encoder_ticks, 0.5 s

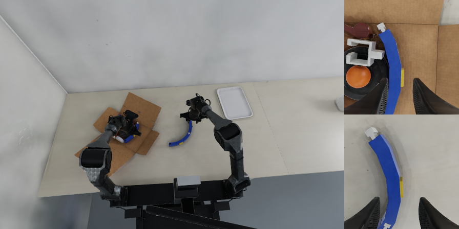R joints 22 123 -93 2 64 27, 395 -137 76, 0 1 -100, -10 -99 -1, 44. L joints -7 101 -59 -11 39 35, 352 235 91, 21 -15 -97, -55 -84 0, 28. Camera -99 27 1070, 49 -3 -87, -7 -100 0
2297,3443,987,2068,2775,2356,44,1968,3193,1379,1926,2496,2449,28

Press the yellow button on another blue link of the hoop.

2310,3476,994,2066,2739,2334,45,1863,3232,1326,1942,2504,2398,33
